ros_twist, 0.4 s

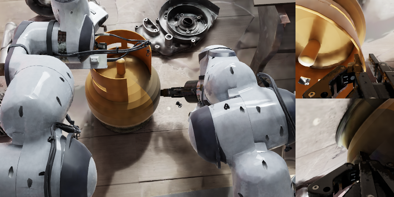R 637 -84 -6, 40 74 -54, -38 67 63, 0. L 649 146 188, 19 -2 -98, 5 100 -1, 21. Camera -117 42 1144, 54 -6 -84, -10 -99 0

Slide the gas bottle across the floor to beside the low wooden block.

right_twist: {linear: {x: 0.002, y: 0.018, z: 0.000}, angular: {x: 0.00, y: 0.00, z: 0.00}}
right_gripper: {position: 0.000}
left_twist: {linear: {x: 0.000, y: 0.004, z: 0.001}, angular: {x: 0.00, y: 0.00, z: 0.00}}
left_gripper: {position: 0.021}
